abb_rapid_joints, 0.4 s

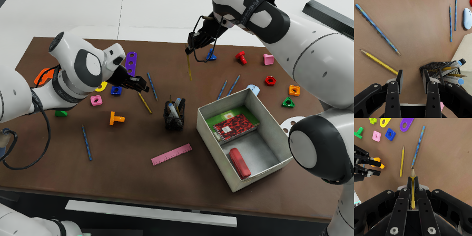R joints 18 28 2 -76 38 111 -27, 645 -13 232, -5 61 -79, 58 -63 -52, 6. L joints -21 -3 -2 -133 -48 143 32, 529 156 134, 20 -54 -82, -31 -83 47, 37. Camera -8 -38 847, 51 6 -86, 9 -100 -2
T_ROB_R: MoveAbsJ [18.1,27.9,2.2,-76.2,37.7,111.3,-27.3], vmax, fine, tool0;
T_ROB_R: g_MoveTo 6.3;
T_ROB_L: MoveAbsJ [-20.6,-3.0,-2.2,-132.6,-48.4,143.4,31.6], vmax, fine, tool0;
T_ROB_L: g_MoveTo 37.3;

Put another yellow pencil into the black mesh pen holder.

T_ROB_R: MoveAbsJ [16.2,21.5,8.1,-88.2,47.3,118.2,-51.5], vmax, fine, tool0;
T_ROB_R: g_MoveTo 0.0;
T_ROB_L: MoveAbsJ [-18.2,7.3,-1.1,-119.6,-29.7,132.4,0.4], vmax, fine, tool0;
T_ROB_L: g_MoveTo 37.5;
